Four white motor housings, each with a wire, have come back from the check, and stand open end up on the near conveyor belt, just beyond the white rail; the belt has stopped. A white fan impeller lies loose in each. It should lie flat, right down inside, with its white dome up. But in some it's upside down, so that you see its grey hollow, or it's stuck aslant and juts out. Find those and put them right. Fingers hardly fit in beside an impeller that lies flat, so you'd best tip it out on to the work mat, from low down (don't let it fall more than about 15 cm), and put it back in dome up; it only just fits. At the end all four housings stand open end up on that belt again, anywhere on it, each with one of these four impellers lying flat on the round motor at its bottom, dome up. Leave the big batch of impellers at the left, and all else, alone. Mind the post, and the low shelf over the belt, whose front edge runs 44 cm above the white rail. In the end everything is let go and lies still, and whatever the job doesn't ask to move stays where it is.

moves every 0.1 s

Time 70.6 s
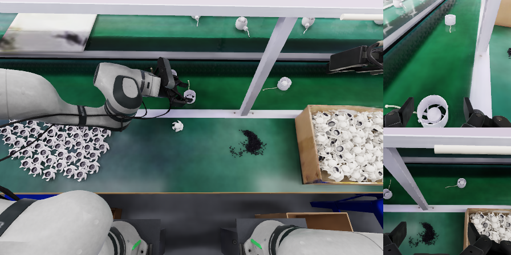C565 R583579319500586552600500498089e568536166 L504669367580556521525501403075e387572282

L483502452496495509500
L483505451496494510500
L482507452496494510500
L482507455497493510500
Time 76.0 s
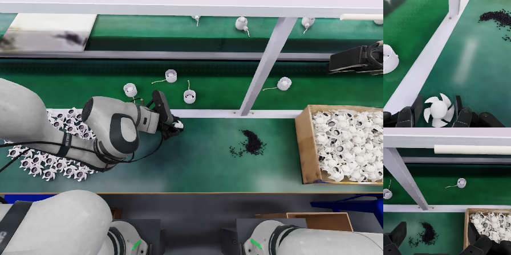C565 R583579319500586552600500498089e568536166 L493677335565572524535500406052e391552277

L499500500500500501460
L499500499499500501460
L499500499499500501460
L499500499499500501460
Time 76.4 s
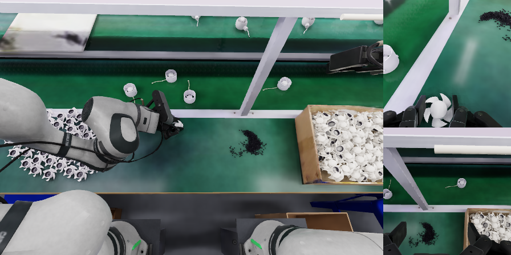C565 R583579319500586552600500498089e568536166 L493677335565572524535500406043e391552277

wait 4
L498486499
L498472500
L500466510499497500490
L499466516498494500490
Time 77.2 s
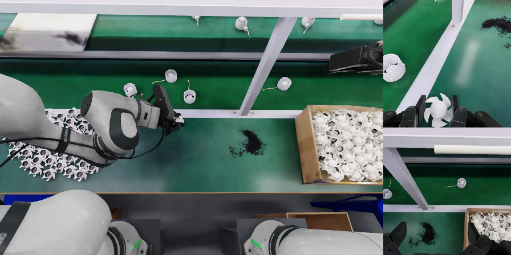C565 R583579319500586552600500498089e568536166 L494672338565572525535501406043e392549276

L499478526498490501490
L501488534498488500490
L503495541498486500490
L506498545499486499490
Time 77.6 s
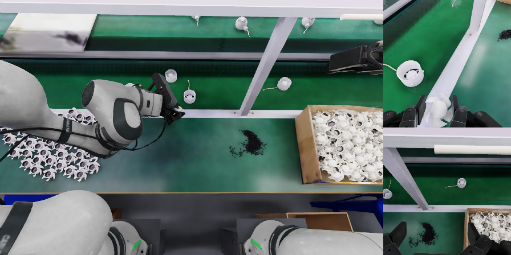C565 R583579319500586552600500498089e568536166 L494667348561573532545501411043e398544277

L506500542499487499490
L504502537499488500490
L501503529499490499490
L499503523499491499490
